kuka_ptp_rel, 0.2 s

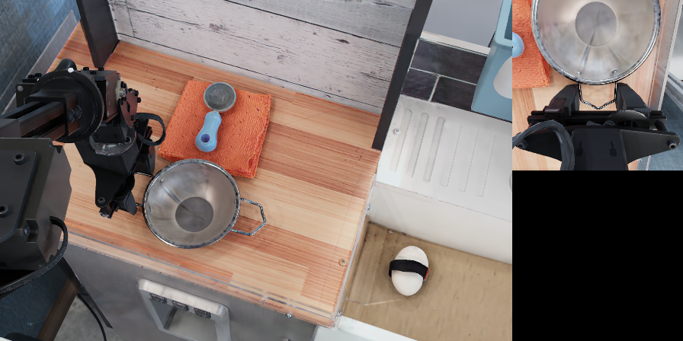R joints 18 7 37 1 43 -73, 249 82 34, 1 0 -100, -100 -1 -1, 36. Camera 16 -131 608, 44 16 -88, 34 -94 0

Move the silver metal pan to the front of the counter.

PTP_REL {A1 -0.04, A2 0.21, A3 -0.18, A4 0.01, A5 0.10, A6 -0.06}
GRIP(0.0)
